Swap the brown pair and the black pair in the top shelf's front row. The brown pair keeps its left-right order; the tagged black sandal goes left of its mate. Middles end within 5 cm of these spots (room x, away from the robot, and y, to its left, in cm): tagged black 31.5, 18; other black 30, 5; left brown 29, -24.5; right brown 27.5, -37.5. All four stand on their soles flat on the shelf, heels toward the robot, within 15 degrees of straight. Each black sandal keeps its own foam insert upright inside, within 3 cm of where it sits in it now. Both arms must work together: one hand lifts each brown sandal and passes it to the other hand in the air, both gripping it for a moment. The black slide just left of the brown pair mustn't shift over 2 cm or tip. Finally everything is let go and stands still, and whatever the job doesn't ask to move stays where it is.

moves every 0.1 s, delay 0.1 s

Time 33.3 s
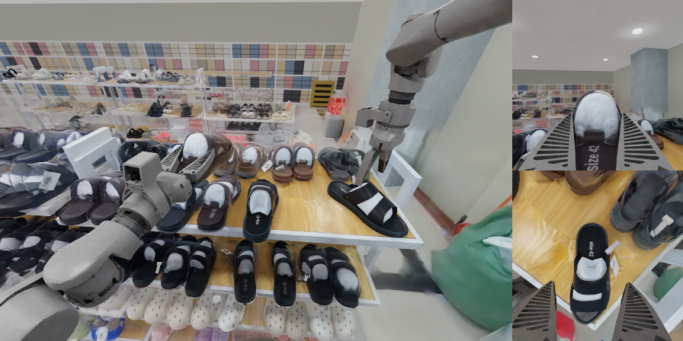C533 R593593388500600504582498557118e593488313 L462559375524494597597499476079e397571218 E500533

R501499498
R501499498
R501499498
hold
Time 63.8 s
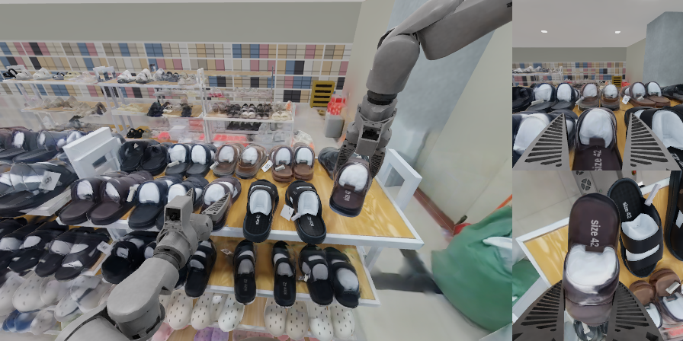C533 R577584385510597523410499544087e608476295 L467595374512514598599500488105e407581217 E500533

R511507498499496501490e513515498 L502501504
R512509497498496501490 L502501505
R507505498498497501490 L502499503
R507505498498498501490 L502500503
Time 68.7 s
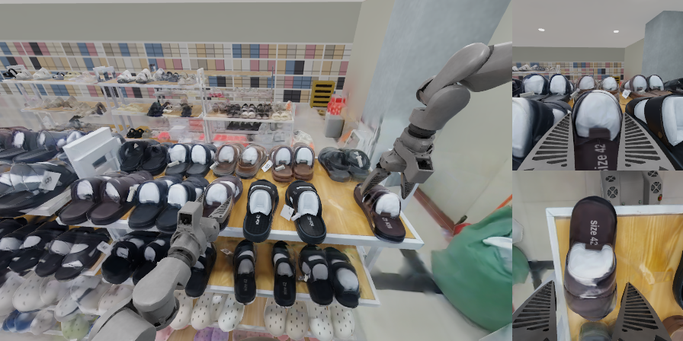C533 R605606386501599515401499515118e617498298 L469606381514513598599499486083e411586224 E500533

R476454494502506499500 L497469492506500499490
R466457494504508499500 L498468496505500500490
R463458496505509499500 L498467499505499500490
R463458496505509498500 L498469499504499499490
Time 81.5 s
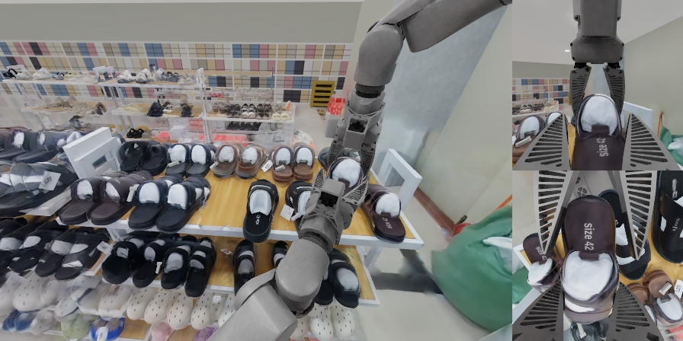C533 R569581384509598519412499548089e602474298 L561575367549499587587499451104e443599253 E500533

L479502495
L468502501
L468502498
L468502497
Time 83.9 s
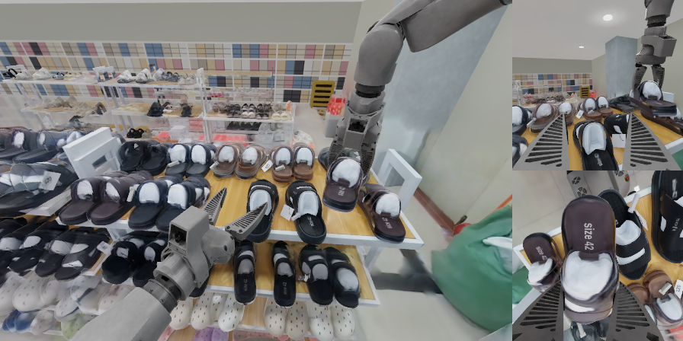C533 R569581384509598520412499548089e602474298 L495579347543505590590501457105e396565209 E500533

L474503484
L471505480498499500500
L483507486
L482507486497499499500
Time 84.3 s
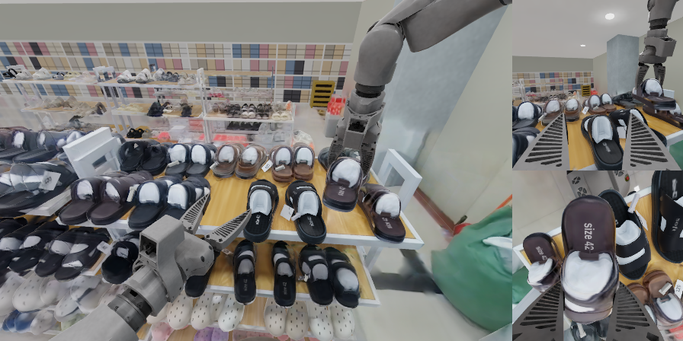C533 R569581384509598520412499548089e602474298 L485579342542507591591501458105e394554201 E500533

L473504485498499500500
L468506481497498500500
L481506487
L480506487
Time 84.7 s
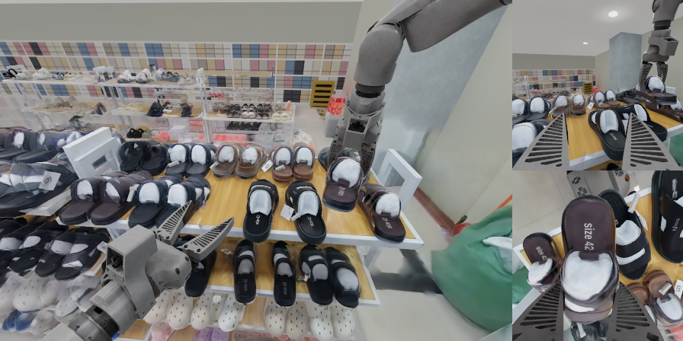C533 R569581384509598520412499548089e602474298 L475580336540509591592500460105e394544194 E500533

L475503487499499500500
L474504486
L479504488498498500500
L487503493
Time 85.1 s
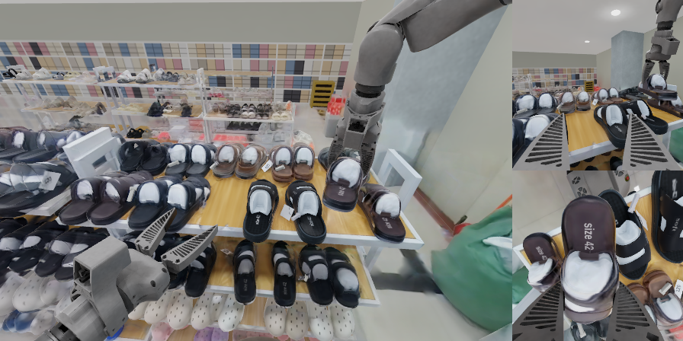C533 R569581384509598520412499548089e602474298 L466581332539510592592500461105e395536189 E500533

L490502494
L489500494
L489501495
L491501496
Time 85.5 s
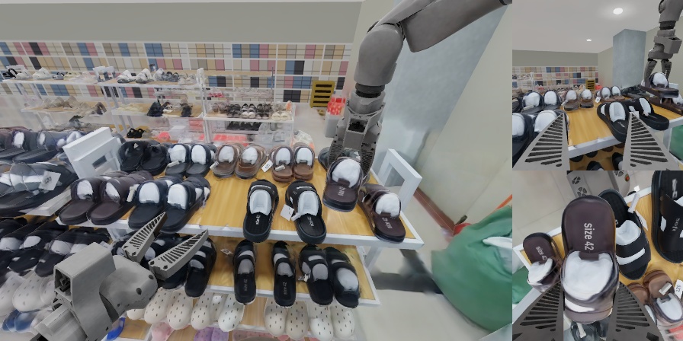C533 R569581384509598520412499548089e602474298 L462582329538511592592500462105e397533186 E500533

L493501496499499500500e507497491
L494500497e508498490
L494500497
L494500497
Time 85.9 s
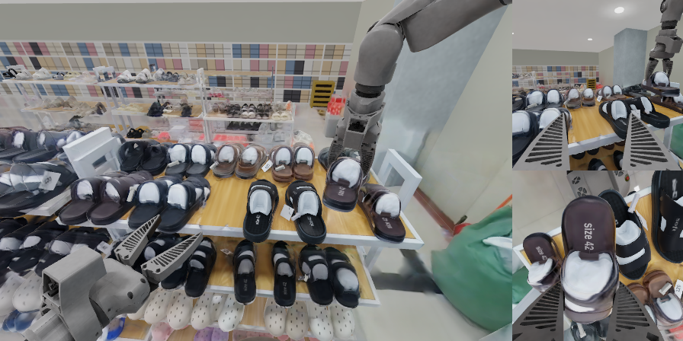C533 R569581384509598520412499548089e602474298 L460582328537512592593500462105e399531184 E500533

L494500498
L495500498
L497500499e506502494
Le506502494
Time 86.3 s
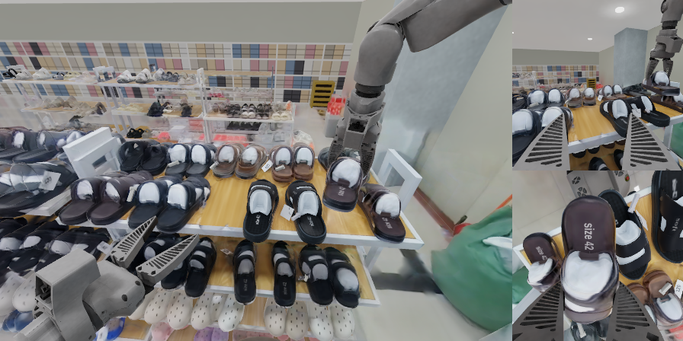C533 R569581384509598520412499548089e602474298 L458583327537512592593500462105e399530183 E500533

hold
hold
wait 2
R501502501500498500490
R502504501500495500490
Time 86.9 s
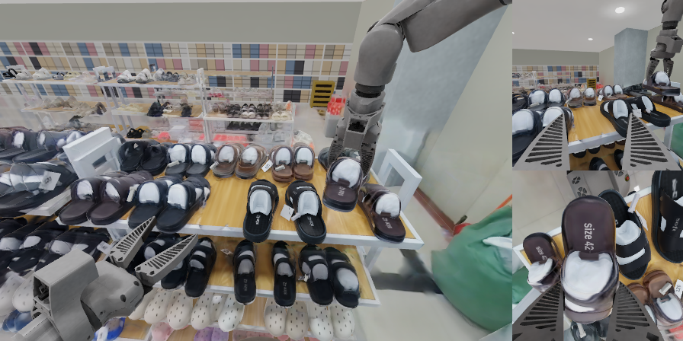C533 R569581384509598520412499548089e603474298 L457583327537512592593500463105e400531182 E500533

R503508500499489500490
R504512500498485500490
R504515499498483500490
R504516499499483500490
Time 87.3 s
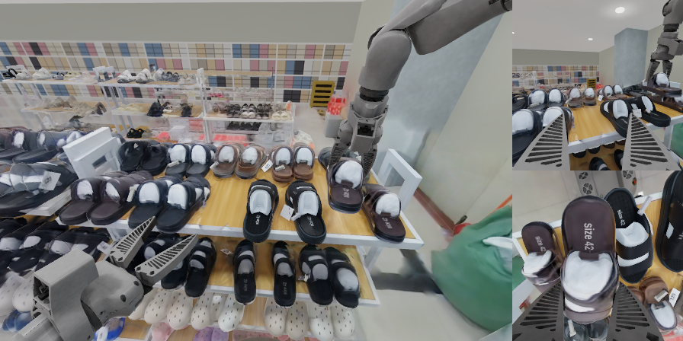C533 R571584386507597521406499533089e604476298 L457583327537512592593500463105e400531182 E500533

R502511498499490501490
R501510498498491501490
R502512500499487500490
R501512498499489500490
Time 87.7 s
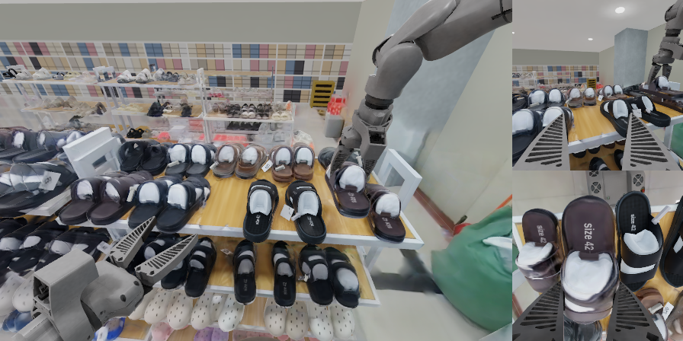C533 R572588386503598522402499518089e606479299 L457583327537512592593500463105e400531182 E500533

R500513497498491501490
R501514499499491501490
R501513497499493500490
R499513497499495500490
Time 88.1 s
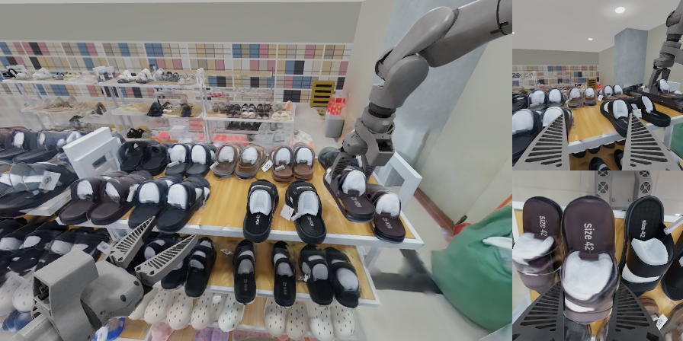C533 R573593387500598522400499503089e608483300 L457583327537512592593500463105e400531182 E500533

R498515497499495501490
R499511496498497501490
R499511496
R499513498499498500490
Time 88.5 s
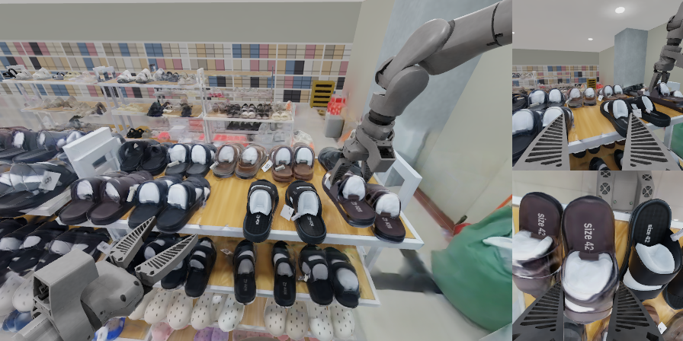C533 R574598387498598521400499498089e609486300 L457583327537512592593500463105e400531182 E500533

R498511499
R497511499
R498513500
R498511499
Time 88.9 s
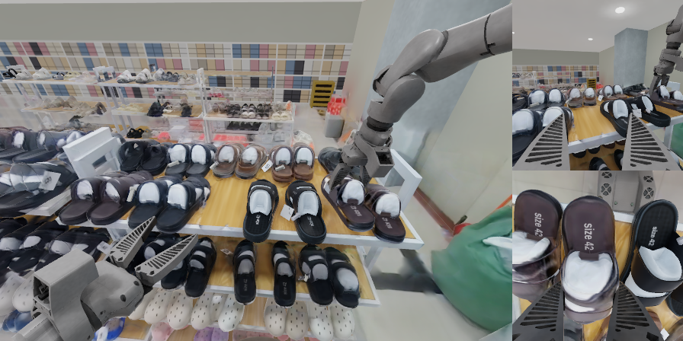C533 R574602387498598520400499496089e609488301 L457583327537512592593500463105e400531182 E500533

R499511499
R499514500
R499511499
R499510499
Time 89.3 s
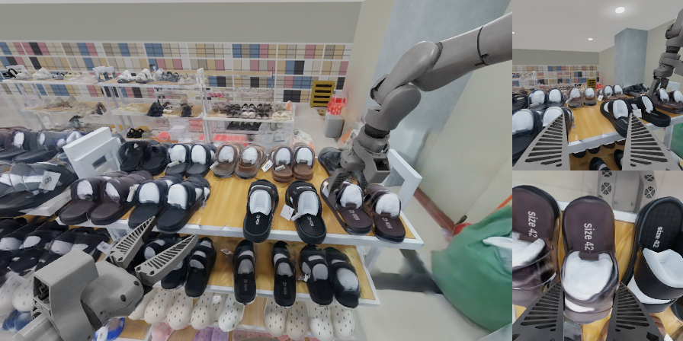C533 R573606387498598520400499496089e609490302 L457583327537512592593500463105e400531182 E500533

R499510499
R499511499
R499511499
R500507499500500500532
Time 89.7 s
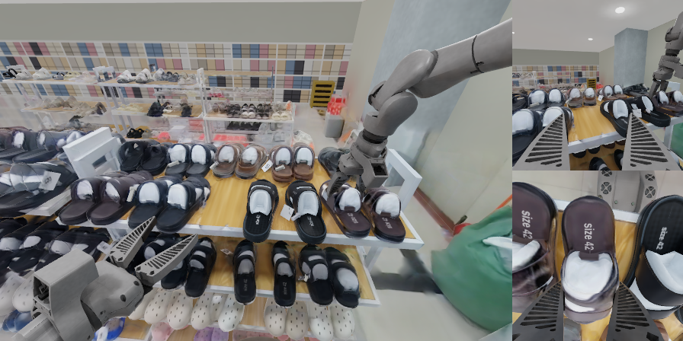C533 R573610387498598520400499496089e609491303 L457583327537512592593500463105e400531182 E500533

R500503499500500500532
R500502499500500500527
R500502499500500500506
hold
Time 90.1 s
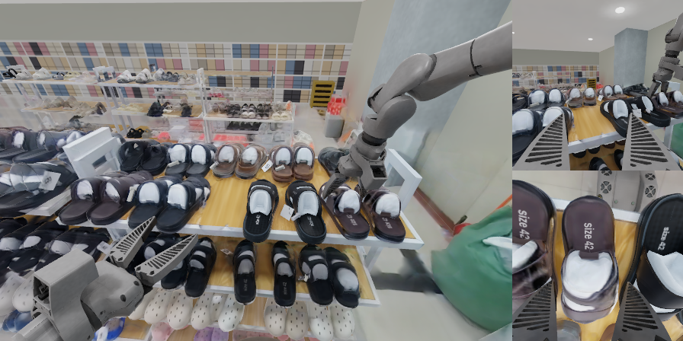C533 R573611387498598521400499496117e609492303 L457583327537512592593500463105e400531182 E500533

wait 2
R500491499
R500480499
R499464499
R499454499
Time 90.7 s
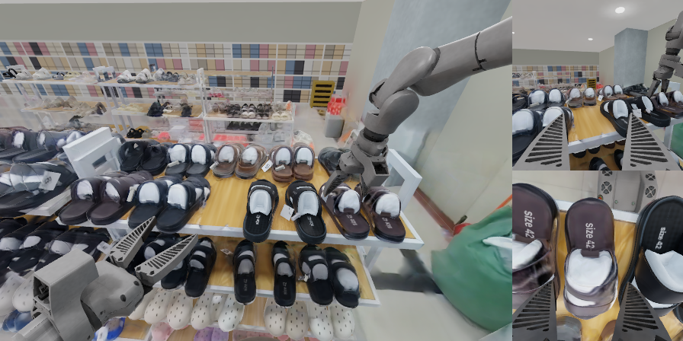C533 R573606387498598521400499496118e609490302 L457583327537512592593500463105e400531182 E500533

R499456500
R498461500
R497477500
R496490500
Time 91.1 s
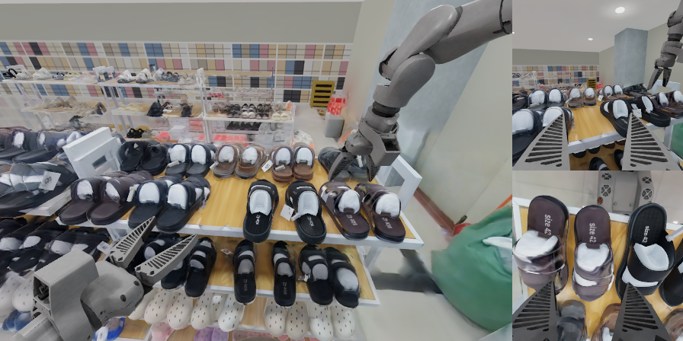C533 R574593386498598521400499497118e609484300 L457583327537512592593500463105e400531182 E500533

R496497498
R496497498
R496497498
R496497498
R498498499
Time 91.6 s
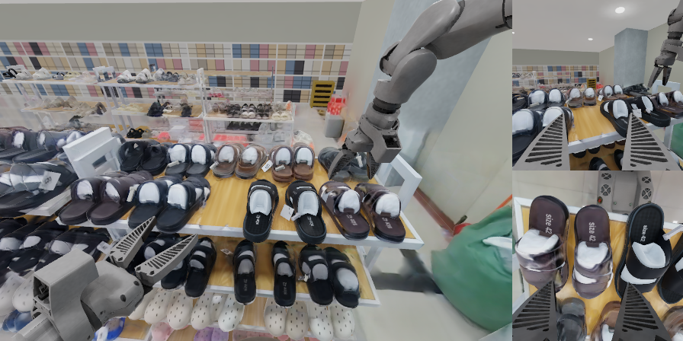C533 R574590387498598521400499496118e608483299 L457583327537512592593500463105e400531182 E500533

hold
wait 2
R490501500e499500501
R468504498503499500500e498502503
R445508493505498501500e499505504
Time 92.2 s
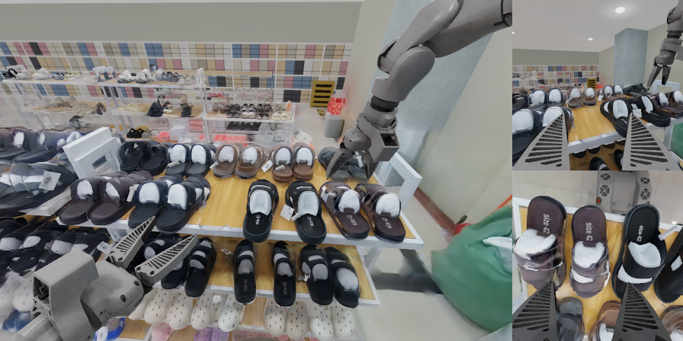C533 R570590387498598522400499496118e608483300 L457583327537512592593500463105e400531182 E500533

R434508482504499501500e500508505
R438505473503501501500e500509505
R453504469502502500500e501507503
R474503477e501505502
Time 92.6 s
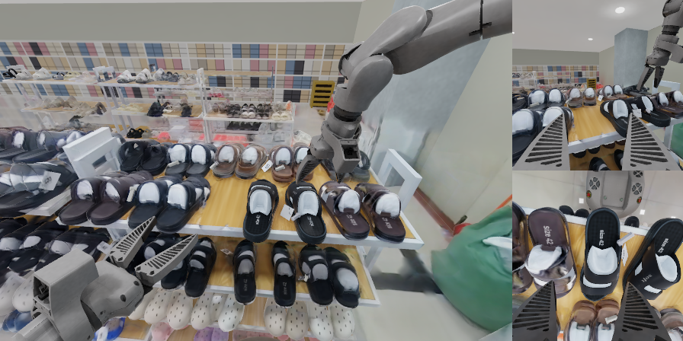C533 R547590380497596527400499494118e607485302 L457583327537512592593500463105e400531182 E500533

R490503489e501503500
R499503497
R500502500
hold
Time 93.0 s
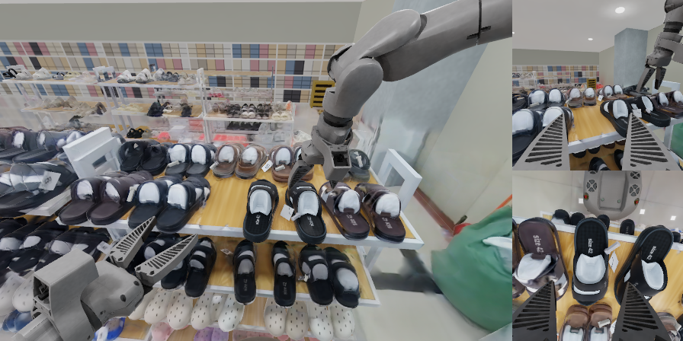C533 R540591374498596528400499495118e607486302 L457583327537512592593500463105e400531182 E500533

hold
R501507503
R501512505
R502510505
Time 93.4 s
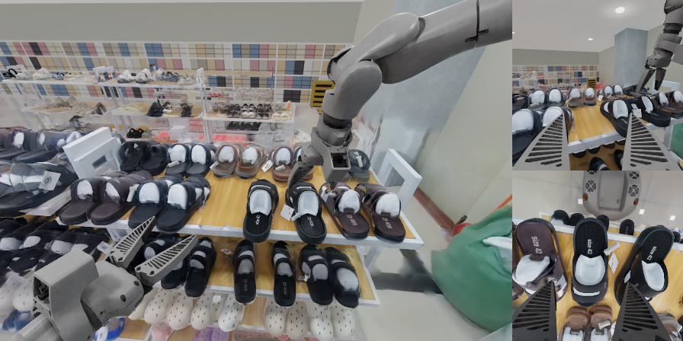C533 R540592374497596527400499495118e607486302 L457583327537512592593500463105e400531182 E500533

R502510505501501500500
R503513506
R503511504
R503512504
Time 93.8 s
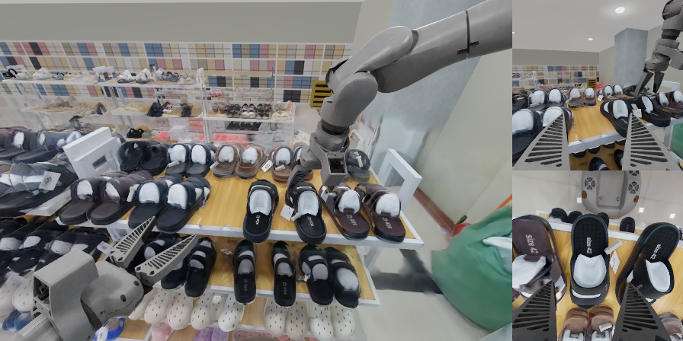C533 R540596376497596528400498496118e607489304 L457583327537512592593500463105e400531182 E500533

R503513507
R503511505
R503511505
R503513506501501499500
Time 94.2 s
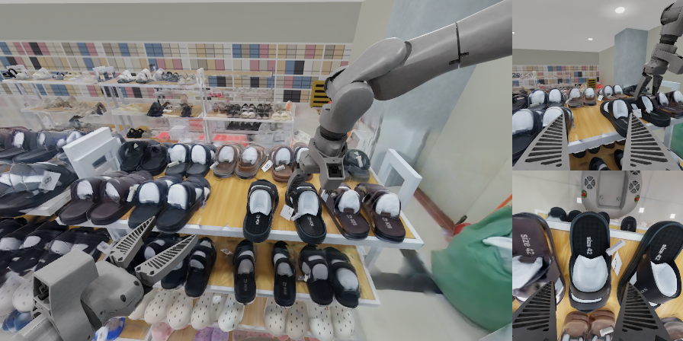C533 R540600378497596528400498496118e606491305 L457583327537512592593500463105e400531182 E500533

R502511504
R502512504
R502514505
R503511504
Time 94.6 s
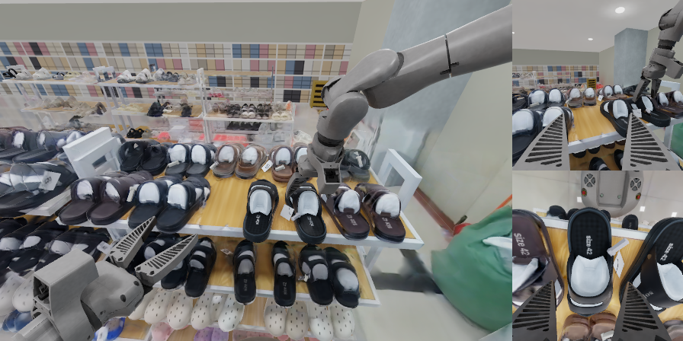C533 R540604379498596528400498497118e605493307 L457583327537512592593500463105e400531182 E500533

R503511505
R502513506
R502511504
R502512504
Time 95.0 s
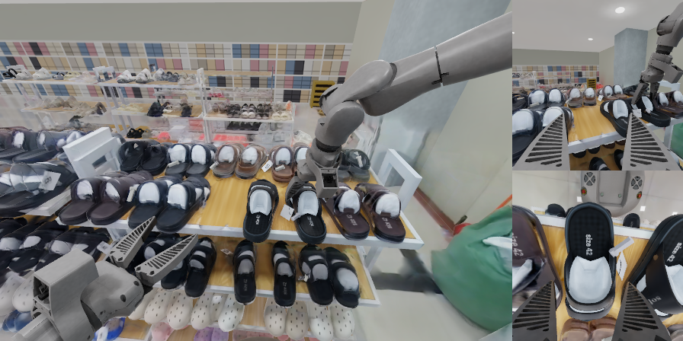C533 R541608381498596528400498497118e605495308 L457583327537512592593500463105e400531182 E500533

R502514506
R502511504
R502506502500500500460
R503502502500500500460
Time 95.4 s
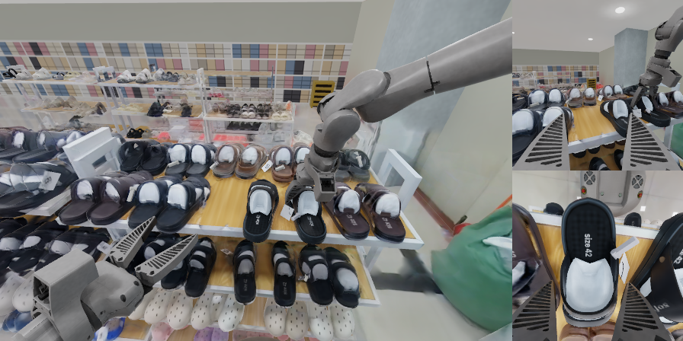C533 R541612382498596528400498498109e604497309 L457583327537512592593500463105e400531182 E500533

R502501502501500500460
R502502501501500500460
R503501501500500499460
R502501501500500499460
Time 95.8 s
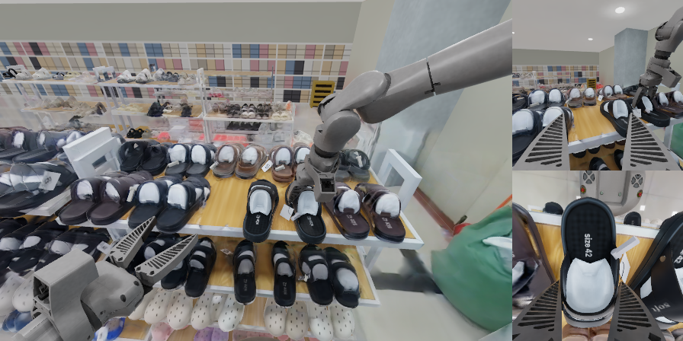C533 R541612382497596529400498498096e604497309 L457583327537512592593500463105e400531182 E500533

R502491501
R502481500
R501465500
R498453501
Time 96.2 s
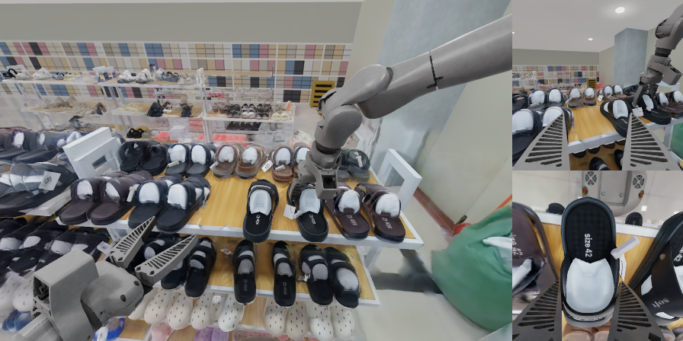C533 R542608382498596528400499498096e604495308 L457583327537512592593500463105e400531182 E500533

R499447503
R499446503
R499453502
R499460502
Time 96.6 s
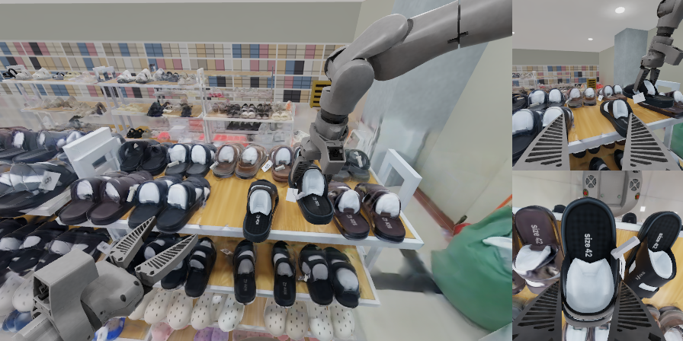C533 R542592382498596528400499498096e604488305 L457583327537512592593500463105e400531182 E500533

R499477501
R499490501
R499497499
R498498499
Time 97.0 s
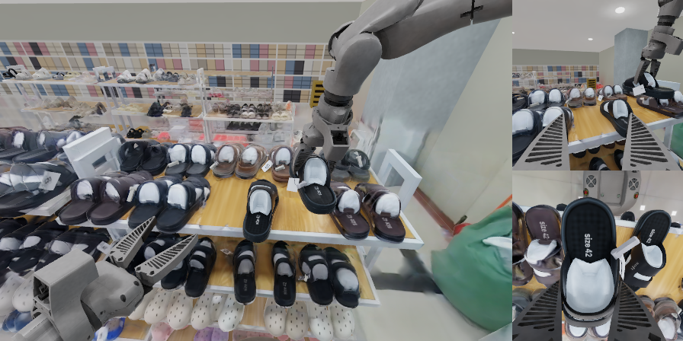C533 R542582382498596529400499498096e604484304 L457583327537512592593500463105e400531182 E500533

R498498499
R499498499
R499498500
R499498500
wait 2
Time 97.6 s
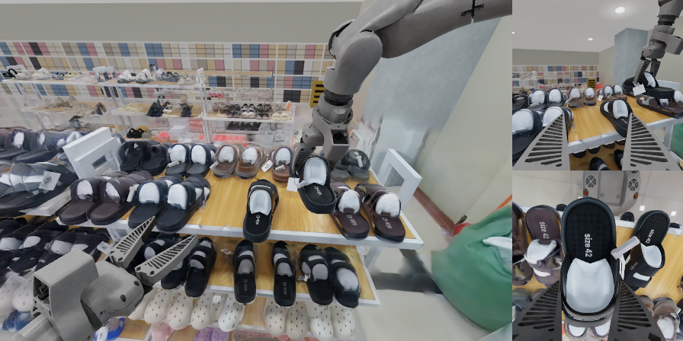C533 R541582382498596529400499498096e604484304 L457583327537512592593500463105e400531182 E500533

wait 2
R498500502e497499502
R491499506500501499490e487496507
R481498512499502498490e473493515
R469498518500503497490e459492521
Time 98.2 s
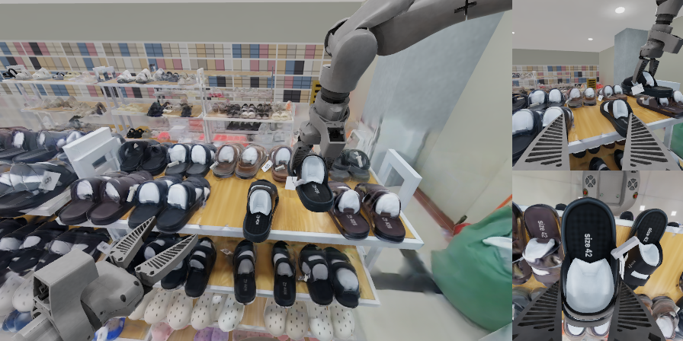C533 R540581383498596528400499498096e602483304 L457583327537512592593500463105e400531182 E500533

R455499520500502497490e447494523
R441500518500501497490e438497523
R429502513e432501520
R419506504501499499490e430506514
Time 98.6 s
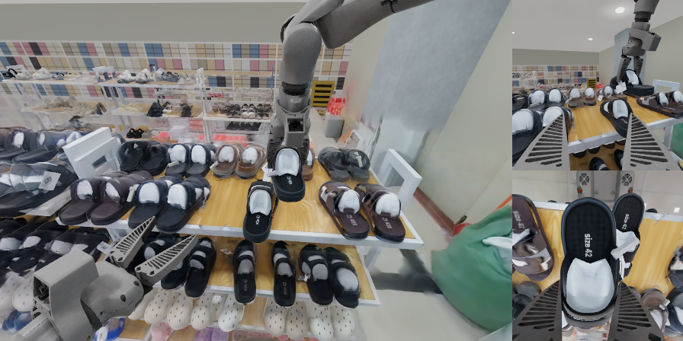C533 R519579391502596528400502502096e579480313 L457583327537512592593500463105e400531182 E500533

R414508496501498501490e432510508
R417510490501498502490e438513503
R426510486501497502490e446515500
R442509484500497501490e459514498
